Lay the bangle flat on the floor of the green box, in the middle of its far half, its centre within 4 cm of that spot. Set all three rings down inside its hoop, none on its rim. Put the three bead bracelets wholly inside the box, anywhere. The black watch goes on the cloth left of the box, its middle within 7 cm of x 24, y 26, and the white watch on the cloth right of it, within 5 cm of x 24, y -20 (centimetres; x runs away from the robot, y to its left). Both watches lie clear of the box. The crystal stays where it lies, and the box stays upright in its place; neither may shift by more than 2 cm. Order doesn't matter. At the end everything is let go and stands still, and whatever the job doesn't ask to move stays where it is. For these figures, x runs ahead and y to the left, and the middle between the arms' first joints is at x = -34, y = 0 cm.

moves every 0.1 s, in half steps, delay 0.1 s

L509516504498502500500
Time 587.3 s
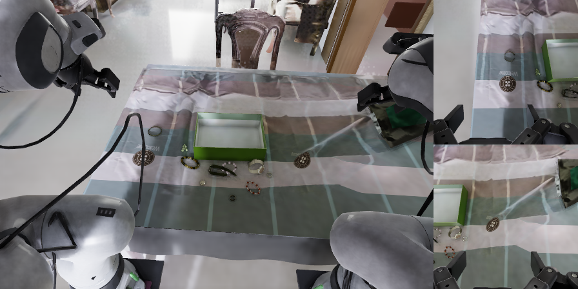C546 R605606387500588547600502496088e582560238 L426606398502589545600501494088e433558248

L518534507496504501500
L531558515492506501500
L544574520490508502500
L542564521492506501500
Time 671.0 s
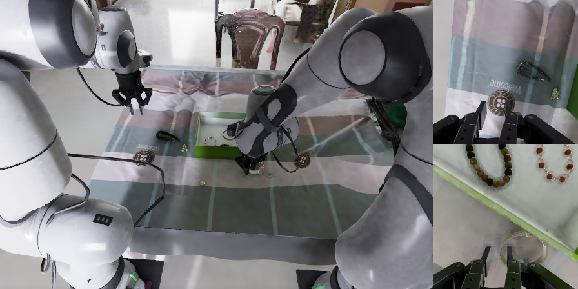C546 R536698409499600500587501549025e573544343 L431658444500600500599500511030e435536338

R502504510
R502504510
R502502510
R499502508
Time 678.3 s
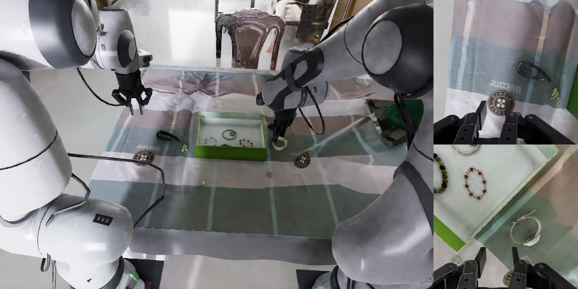C546 R564680435500600501574499567039e582542341 L431658444500600500599500511030e435536338

R479482400496560501500
R480496404498562502500
R481506408498562502500
R484520415500562502500
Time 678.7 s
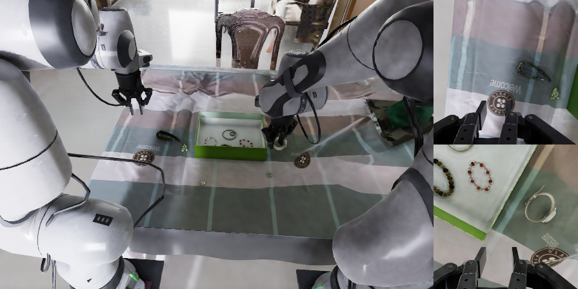C546 R559678422501600500591499541039e581538333 L431658444500600500599500511030e435536338

R485530421500562502500
R487540429500562502500
R488542437500558502500
R493532452500546502500
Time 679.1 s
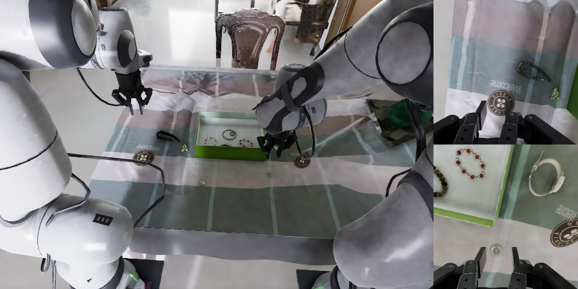C546 R556682414501600500598500518039e580537331 L431658444500600500599500511030e435536338

R498532466498532500500
R500534476498524500500
R501534482498518500500
R501534484498514500500
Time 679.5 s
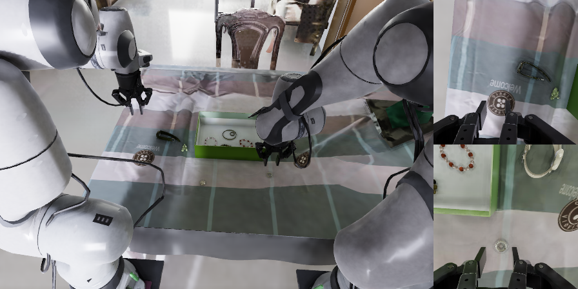C546 R555687409500600500600500501039e579537332 L431658444500600500599500511030e435536338

R501532484500512500500
R501528486500512500500
R503526485500510500500
R503524485498510500500
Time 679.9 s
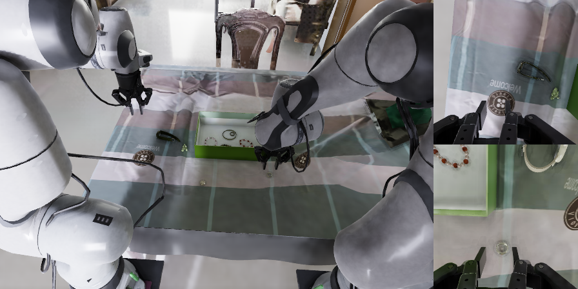C546 R554691408500600500600500498039e578538334 L431658444500600500599500511030e435536338

R503520485498510500500
R504516487498510500500
R504510489500508500500
R504506489500508498500
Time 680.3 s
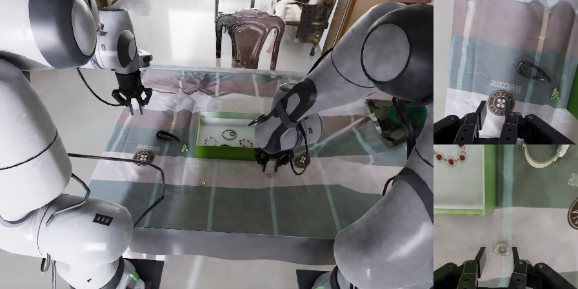C546 R554694408499600500600500497039e578539336 L431658444500600500599500511030e435536338

R504504489500508498500
R504504489500508498500
R506504489500506498500
R506502491
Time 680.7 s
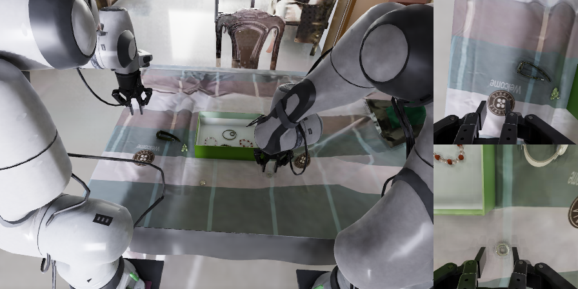C546 R554694407500600500600500495039e578540336 L431658444500600500599500511030e435536338

R505502493
R503500495
hold
hold
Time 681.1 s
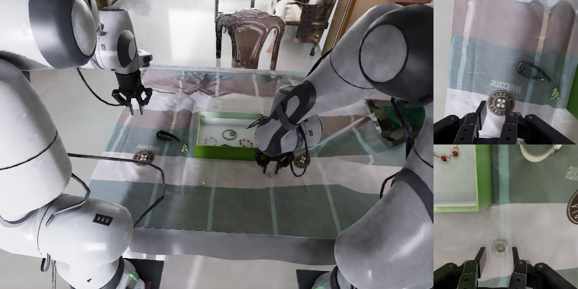C546 R555695406500600500600500494039e577540336 L431658444500600499599500511030e435536338

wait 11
R500506500
R502514500
R502514500
R500520502
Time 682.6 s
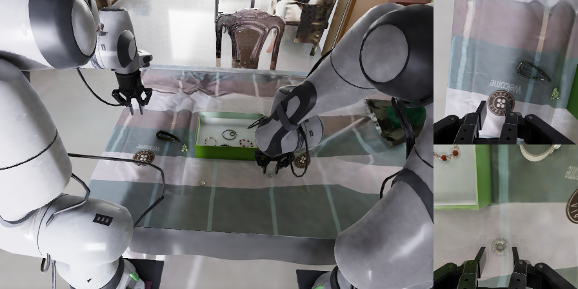C546 R555695406500600500600500494039e578539336 L431658444500600499599500511030e435536338

R501524504
R499524504
R499524506
R497524507
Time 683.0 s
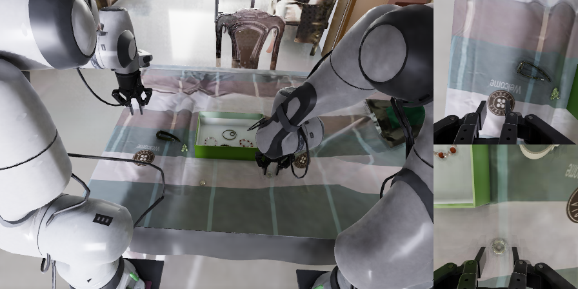C546 R555696405500600500600500494039e577540337 L431658444500600499599500511030e435536338

R497522507
R497522507
R497520507
R497520507
